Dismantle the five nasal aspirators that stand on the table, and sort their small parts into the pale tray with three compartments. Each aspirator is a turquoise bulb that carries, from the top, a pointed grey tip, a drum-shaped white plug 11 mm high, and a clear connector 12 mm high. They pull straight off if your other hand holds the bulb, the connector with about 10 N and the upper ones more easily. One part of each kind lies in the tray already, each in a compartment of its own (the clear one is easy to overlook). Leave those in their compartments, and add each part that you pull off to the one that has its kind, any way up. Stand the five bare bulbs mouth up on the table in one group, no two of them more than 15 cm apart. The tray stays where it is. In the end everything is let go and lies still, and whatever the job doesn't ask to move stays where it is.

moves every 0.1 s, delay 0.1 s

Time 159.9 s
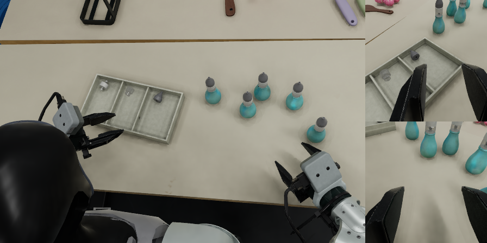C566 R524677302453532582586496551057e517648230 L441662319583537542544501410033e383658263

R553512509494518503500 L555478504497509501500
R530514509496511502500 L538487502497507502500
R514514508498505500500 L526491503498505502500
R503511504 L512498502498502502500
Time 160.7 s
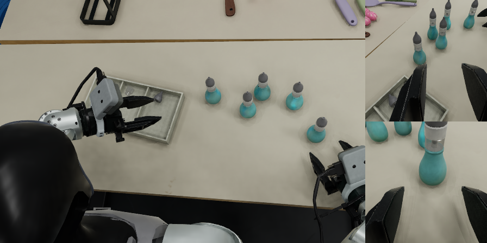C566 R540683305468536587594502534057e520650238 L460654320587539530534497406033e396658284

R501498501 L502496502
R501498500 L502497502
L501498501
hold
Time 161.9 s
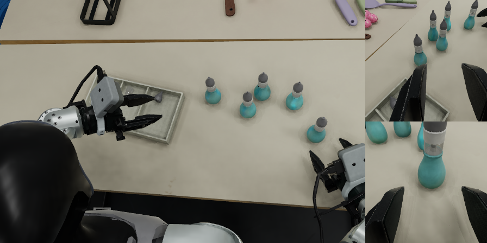C566 R539683308467535588594500535057e520650240 L461653321587539530533499406033e396657285

R489513522
R491512516498500501493
R493510511498500501493
R497507505498500501460
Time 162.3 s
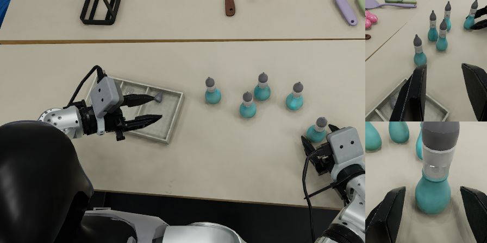C566 R537685315467536587594500535052e520652245 L461653321587539530533499406033e396657285

R498505502499500501460
R498504501499500501463
R498503500499500500469
R498503500499501500471
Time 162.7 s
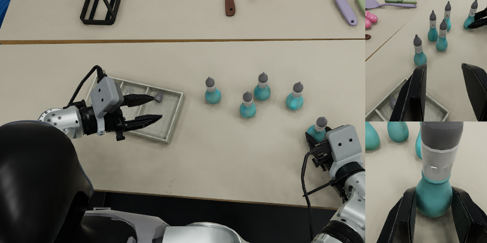C566 R537686316467536587594501535029e520652246 L461653321587539530533499406033e396657285

R498503500500501500472
R492490500500498501472
R487478500500496501490
R461472500500488501490
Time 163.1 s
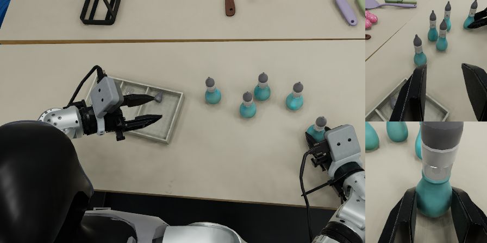C566 R535685315467538587594501535028e520652244 L461653321587539530533499406033e396657285

R441469505503482501490
R425474505503477501490
R422478503502476501490
R421480501501475500490
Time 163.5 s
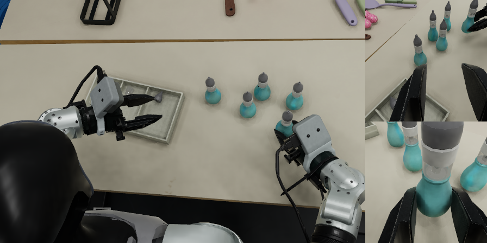C566 R516677317450537578584501554028e521650240 L461653321587539530533499406033e396657285

R421482500501475500490
R420483501501475501490
R421486502500476501490
R429491508499480501490
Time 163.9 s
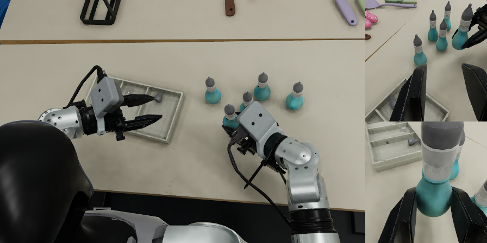C566 R489671319429536561565500576028e521650246 L461653321587539530533499406033e396657285

R438497512499484500490
R456502511498490500490
R471504508499493499490
R487504504498497499490
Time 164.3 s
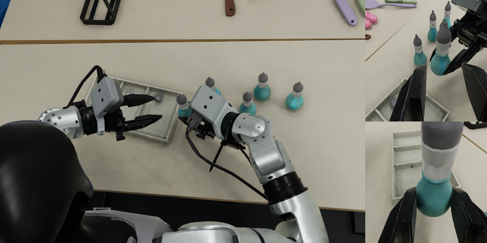C566 R469669324419536546550501587028e519653259 L461653321587539530533499406033e396657285

R494501502
R498498501
R498496502
R498496502
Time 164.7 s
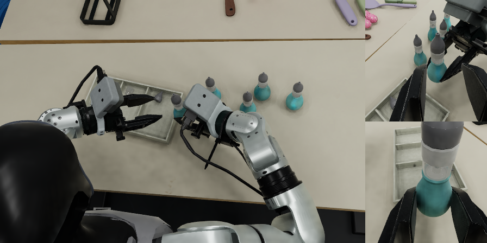C566 R467670325419538544548503587028e518653262 L461653321587539530533499406033e396657285

R498496502
R499496501
R499497501
R499498501
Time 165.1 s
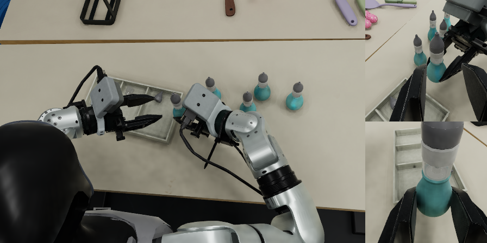C566 R467670325418537544548502588028e518653262 L461653321587539530533499406033e396657285

R500498500
hold
hold
hold
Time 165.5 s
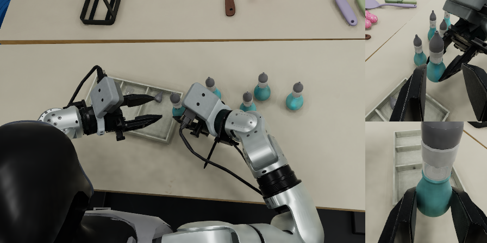C566 R467669325418537544548502588028e518653262 L461653321587539530533499406033e396657285

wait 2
L512501508
L524502515
L530503517
L527506514
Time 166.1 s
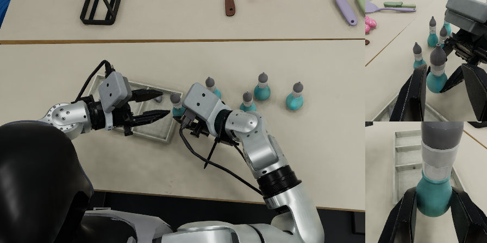C566 R467669325418537544548501588028e518653262 L468652324588538530533499405033e400656288

L516505508
L507504504
L501502502
hold
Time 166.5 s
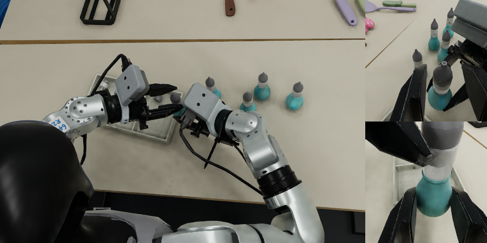C566 R467669325418537544548501588028e518653262 L472653325587539530533498406033e404656290

hold
hold
hold
L500500500501500500467
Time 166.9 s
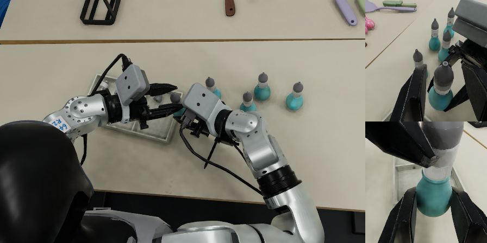C566 R467669325418537544548501588028e518653262 L472653326587539530533499406033e404656290

L500500500500500500467
L500500500500500500481
L500500500500500500483
L500500500500500500483
L500500500500500500483
L500496500
L500491500
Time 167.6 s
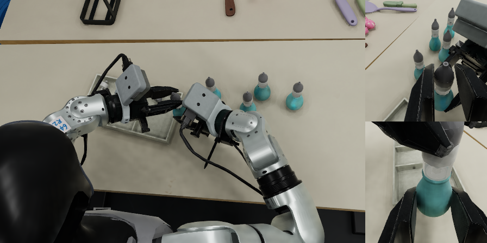C566 R467669325418537544548501588028e518653262 L472653326587539530533499406018e405655291

L500487500
L499483500
L499486500
L499490499
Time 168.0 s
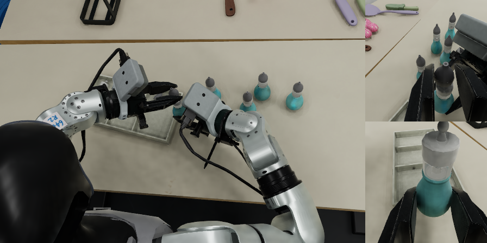C566 R467669325418537545548501588028e518653262 L472649326587539531534500406018e405654292

L487497504
L474502509499499501490
L473524516499496502490
L479547519496493503490
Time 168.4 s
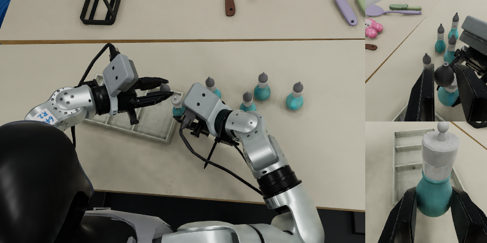C566 R467669325418537545548501588028e518653262 L467648328586540532535501406018e403653292

L485563521496492505490
L487566522497492506490
L490562517498493506490
L493557512498495505490
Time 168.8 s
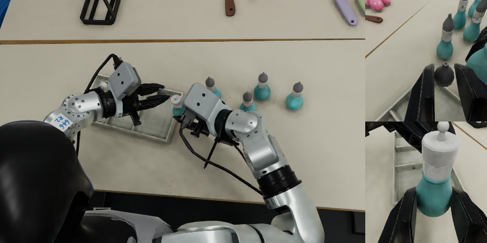C566 R467669325418537545548501588028e518653262 L461671337579547539544499410018e398657286

L496542504498498503490
L497531501
L498518498
L500510497
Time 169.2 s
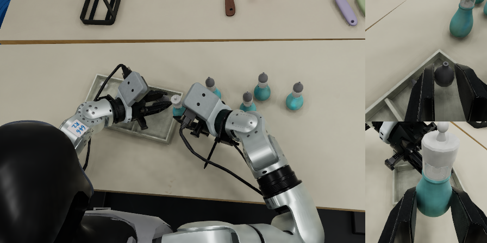C566 R467669325418537545548501588028e518653262 L460681339577549540546500411018e399660283

L499505496
L499505496
L499504496
L499504496
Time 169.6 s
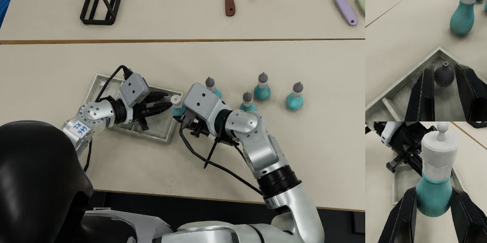C566 R467669325418537545548501588028e518653262 L460682338577549540546499411018e399660283

L500502498
L500501499
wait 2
L500500499500500500516
L500499500500500500516
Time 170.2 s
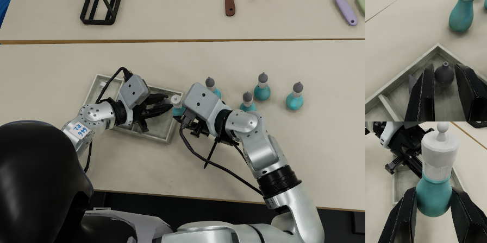C566 R467669325418537545548501588028e518653262 L460683338577550539546499411019e399660283

L500499500500500501513
hold
L499488498
L498476495501501499500
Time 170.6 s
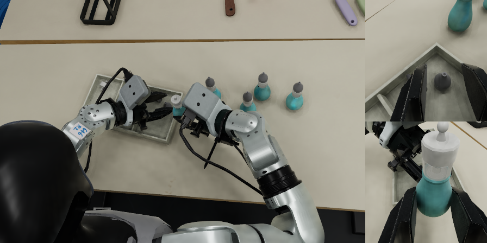C566 R467669325418537545548501588028e518653262 L460683337577550539546499411033e399660283

L500458484503504496500
L503445474504507493500
L508441465504509492500
L510444462503510491500
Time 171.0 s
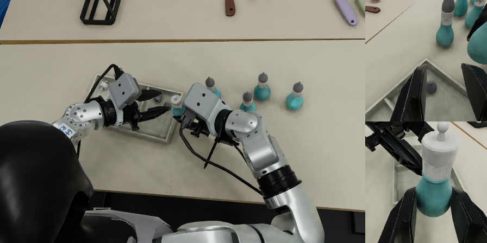C566 R467669325418537545548501588028e518653262 L461667330582544536540500408033e397659283

L520461478502507494500
L530476496501504496500
L529490506
L521501508
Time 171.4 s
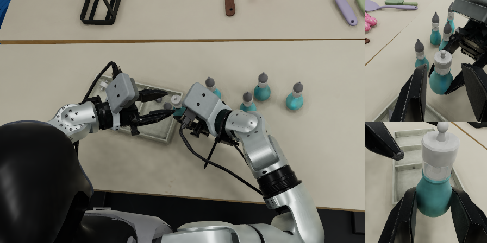C566 R467669325418537545548501588028e518653262 L469655324588537530532499405033e401658286

L510503506
L504501505
L501500503
L501499503
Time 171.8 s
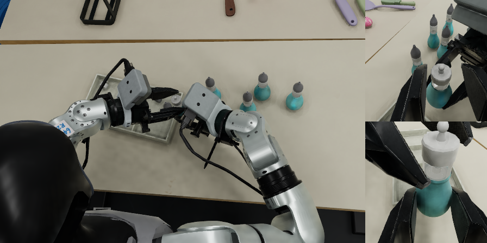C566 R467669325418537545548501588028e518653262 L472656325587539530533498406033e404658288

L501499502
L501498502
L500499502
hold
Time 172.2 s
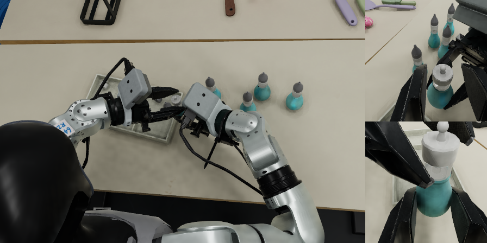C566 R467669325418537545548501588028e518653262 L472656326587539530533499406033e404657288

hold
hold
hold
L500500500500500500467
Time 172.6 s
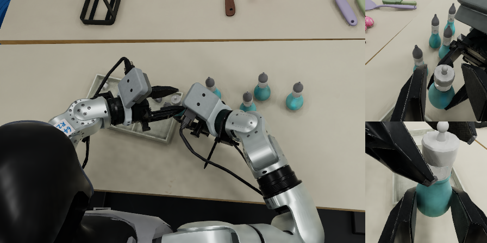C566 R467669325418537545548501588028e518653262 L472656326587539530533499406033e404657288

L500500500500500500467
L500500500500500500481
L500500500500500500482
L500500500500500500482
L500500500500500500482
L500494500
L500489500
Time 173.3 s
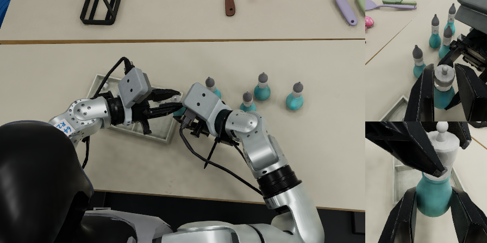C566 R467669325418537545548501588028e518653262 L472656326587539530533499406019e404657289

L500484500
L499479501
L499480501
L499487499
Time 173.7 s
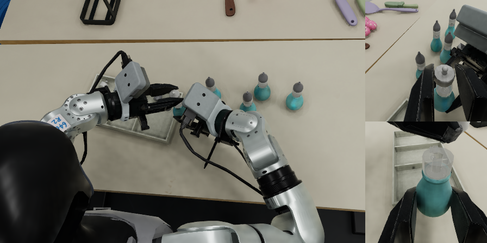C566 R467669325419537545549501587028e518653262 L472650326586539531534500406019e405655291

L483494502500499500490
L466499505500498500490
L450513515499493501490
L444526523498489501490
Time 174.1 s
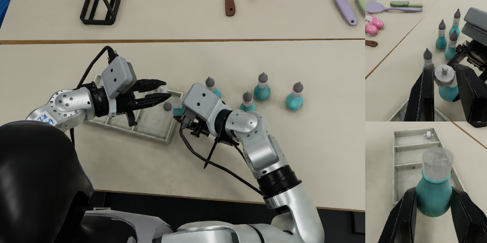C566 R467669325418537545548501587028e518653262 L462651329585541534537501407019e399654290

L440534530498485501490
L437537534499483502490
L437537535499483502490
L436538535498483503490
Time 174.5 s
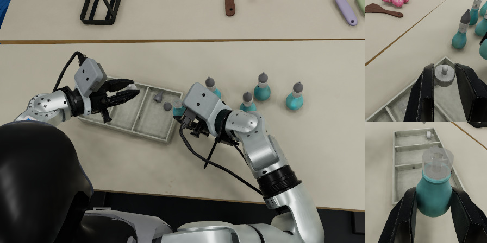C566 R467669325418537545548501587028e518653262 L442664340576545547553499415019e390655282

L443540531498484503490
L450544525498486503490
L469539513498492503490
L484532505498496502490
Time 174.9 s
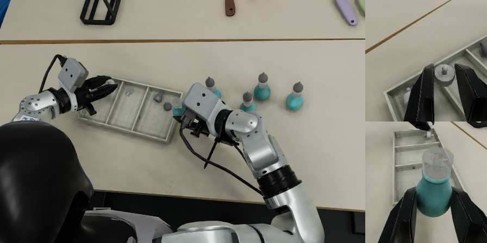C566 R467669325418537545548501588028e518653262 L427675350567548556565499424019e388656279

L494520499
L497512497
L497506496
L497505496
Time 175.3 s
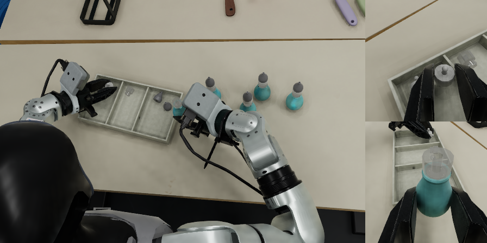C566 R467669325418537545548501588028e518653262 L426681351566549557566499425019e389657279

L497504496
L498504497
L498502498
hold
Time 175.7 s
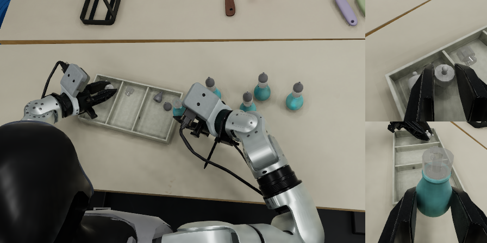C566 R467669325418537545548501588028e518653262 L425682350565550557566499425019e388657279

hold
hold
hold
L499499500500500500515
L499499500500500500515
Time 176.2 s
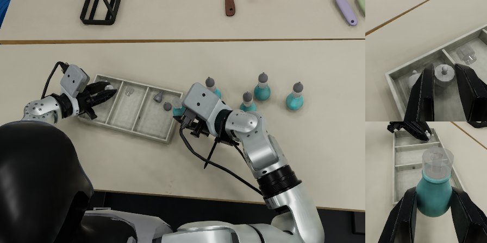C566 R467669325418537545548501588028e518653262 L425682350565550557566499425020e388657278

L500499500500500500512
hold
L504487495500501500500
L507474490500503499500
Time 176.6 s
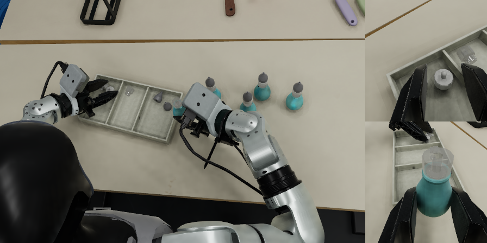C566 R467669325418537545548501588028e518653262 L425681350565550557566500425032e388657278

L529468476502509497500
L548469466503514496500
L562470458503517495500
L565472456502518495500
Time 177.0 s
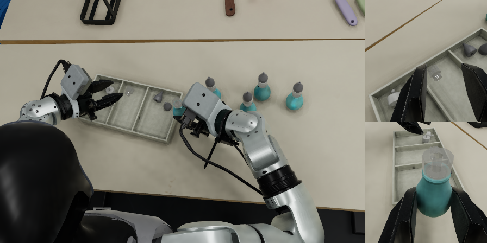C566 R467669325418537545548501588028e518653262 L437669340574545550555501417032e388657277

L566475454501519495500
L565474455501519495500
L562479472502514496500
L558488488501509498500
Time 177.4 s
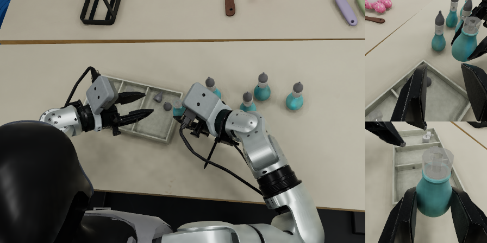C566 R467669325418537545548501588028e518653262 L456661327585539536539499408032e393659280

L544497500500505501500
L530504507499501503500
L515505506
L508503502
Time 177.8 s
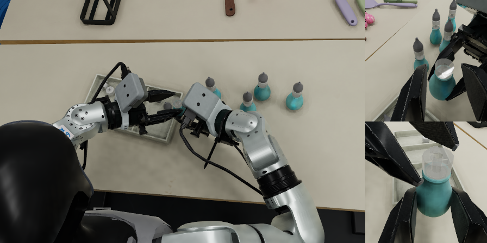C566 R467669325418537545548501588028e518653262 L471659325587538531534498406032e402659285

L503501501
L503499501
L504499500
L504499500
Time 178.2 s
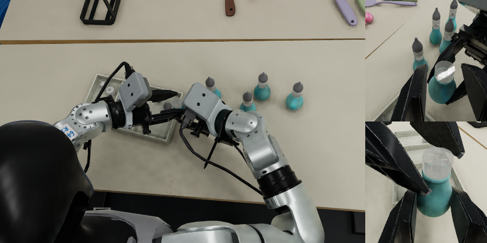C566 R467669325418537545548501588028e518653262 L471659326587539531534499406032e403659286

L502500501
hold
hold
hold
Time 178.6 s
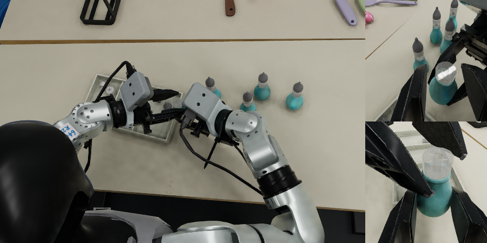C566 R467669325418537545548501588028e518653262 L471660326586540531534499406032e404659286

hold
L501499499500501499468
L500499500500501499468
L500499500500500500481
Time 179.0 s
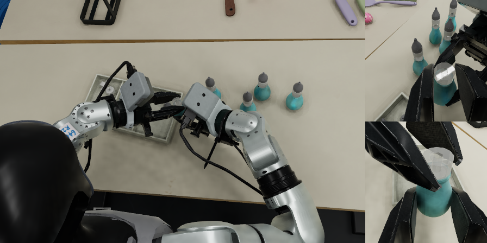C566 R467669325418537545549501587028e518653262 L472660326587540530534499406019e404659286

L500499500500500500482
L500499500500500500482
L500499500500500500482
L500493500
L500487500
L500481500
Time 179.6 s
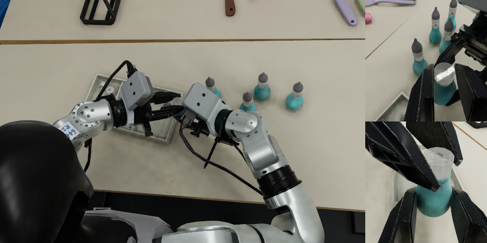C566 R467669325418536545548501588028e518653262 L471659326586541530534499406019e404658287

R500502500 L500476501
R501504500 L501476501502500497490
R502507500497501499490 L502476501504501496490
R503507499 L503480501504501496490
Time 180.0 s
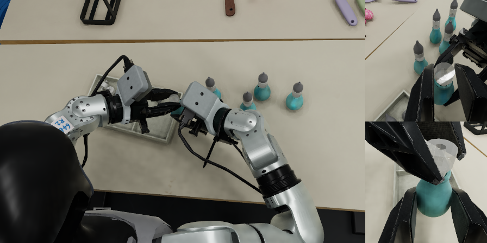C566 R467669325418536544548501588028e518653262 L471654326586542531534498406019e406656290

R499495502504499501490 L500496499
R498494502504499501490
R499496501
R499497501
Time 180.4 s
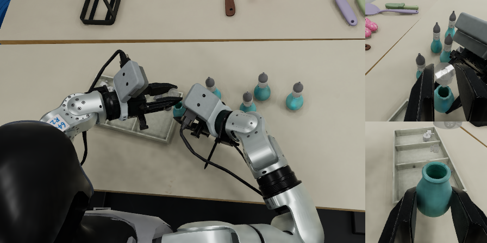C566 R467670325418537544548502588028e518653262 L472651326587539531534500406019e406655291

R499497501
R500498501
hold
hold
hold
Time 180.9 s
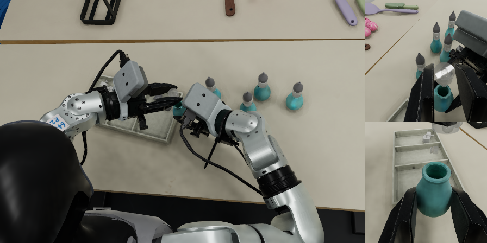C566 R467669325418536545548501588028e518653262 L471651326587539531534500406019e406655291

hold
R501510490500497500490 L484502504500499501490
R503521481500494500490 L468504508
R503535477499492500490 L455520518499495502490
R502541478500492500490 L451536526497491503490
